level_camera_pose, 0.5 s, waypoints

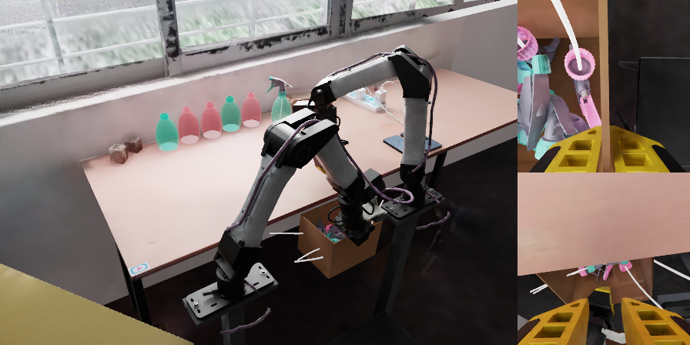R 216 664 1021, 8 94 -32, 94 3 34, 25. L 279 790 846, 26 95 16, 54 -1 -84, 3. Camera 739, 0 55 84, 100 0 0
R554666505508594468594503534025 L570698461526595516554499416003

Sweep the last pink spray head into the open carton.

R559651519504599488590501543024 L573681457526595516554499416000
